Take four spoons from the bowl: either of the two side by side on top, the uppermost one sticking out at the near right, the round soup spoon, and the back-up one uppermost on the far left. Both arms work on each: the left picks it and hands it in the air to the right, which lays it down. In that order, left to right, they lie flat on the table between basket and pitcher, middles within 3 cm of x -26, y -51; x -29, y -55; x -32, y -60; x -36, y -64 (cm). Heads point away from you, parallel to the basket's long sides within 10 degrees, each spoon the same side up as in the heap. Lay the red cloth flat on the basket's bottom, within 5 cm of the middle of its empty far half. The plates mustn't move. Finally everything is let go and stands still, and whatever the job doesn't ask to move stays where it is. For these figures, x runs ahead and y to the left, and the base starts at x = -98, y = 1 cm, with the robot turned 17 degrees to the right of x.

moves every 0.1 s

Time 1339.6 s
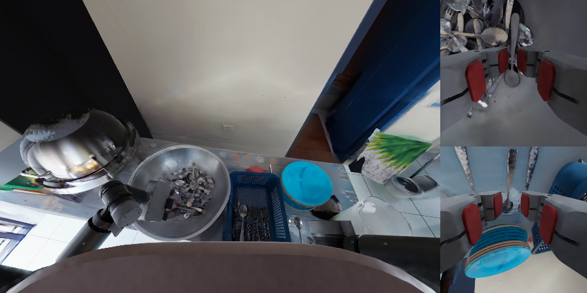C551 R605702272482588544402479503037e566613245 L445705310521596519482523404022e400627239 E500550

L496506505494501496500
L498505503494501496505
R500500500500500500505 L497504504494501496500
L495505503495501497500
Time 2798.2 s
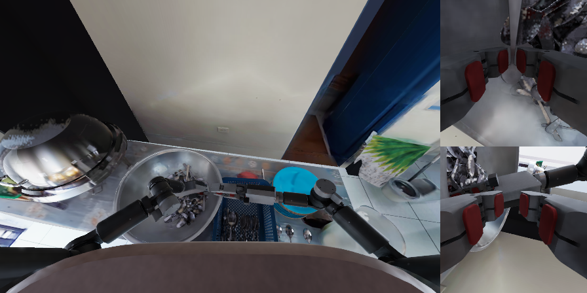C550 R492666321404518520479403491032e609622249 L476717339531590530406534496021e410620258 E500550

hold
hold
R500500500500500500506
hold
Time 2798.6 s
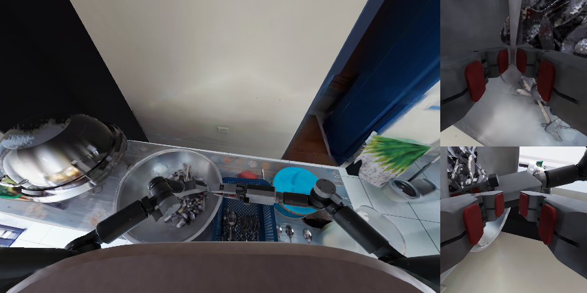C550 R492666321404519520479403491031e609622249 L476717339531590530406534496021e410620258 E500550

hold
hold
hold
hold
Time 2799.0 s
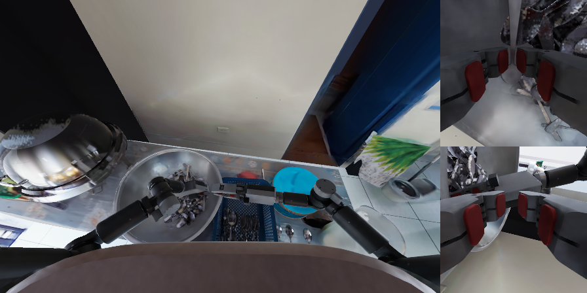C550 R492666321404519520479403491026e609622249 L476717339531590530406534496021e410620258 E500550

hold
R500500500500500500506
hold
hold
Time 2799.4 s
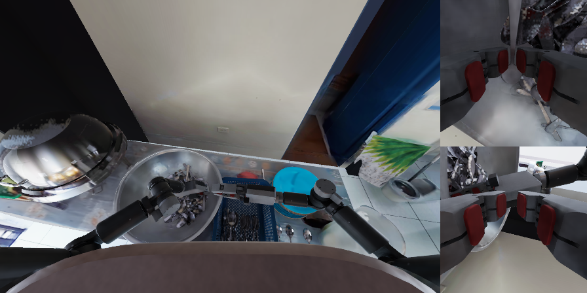C550 R492666321404519520479403491028e609622249 L476717339531590530406534496021e410620258 E500550

R500500500500500500506
hold
hold
hold
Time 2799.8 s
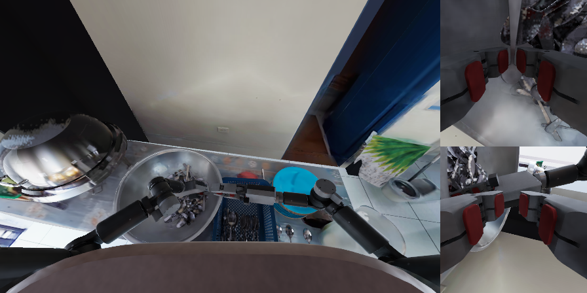C550 R492666321404519520479403491032e609622249 L476717339531590530406534496021e410620258 E500550

hold
hold
hold
hold
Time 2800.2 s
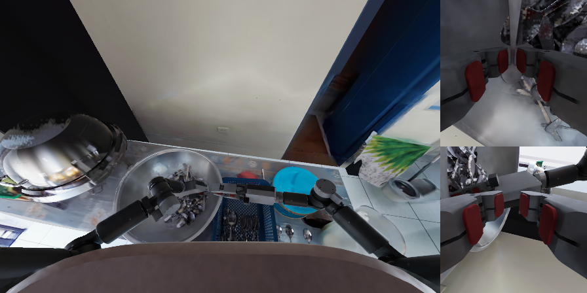C550 R492666321404519520479403491033e609622249 L476717339531590530406534496021e410620258 E500550

hold
hold
R500500500500500500505
hold
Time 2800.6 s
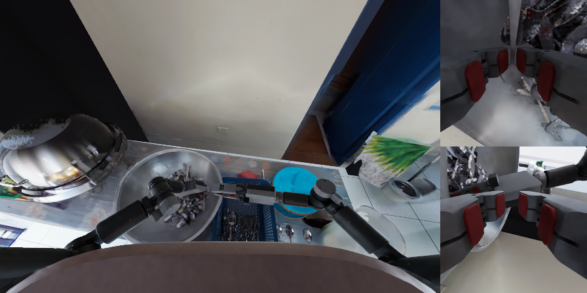C550 R492666321404519520479403491028e609622249 L476717339531590530406534496021e410620258 E500550

hold
R500500500500500500505
hold
hold
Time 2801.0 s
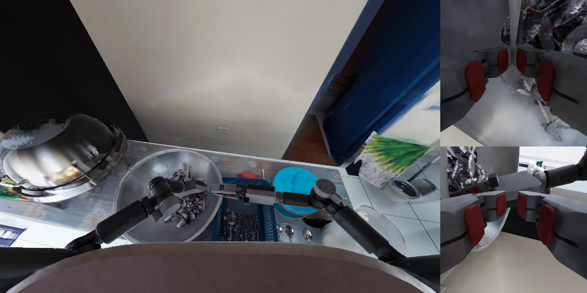C550 R492666321404519520479403491025e609622249 L476717339531590530406534496021e410620258 E500550

hold
hold
hold
hold
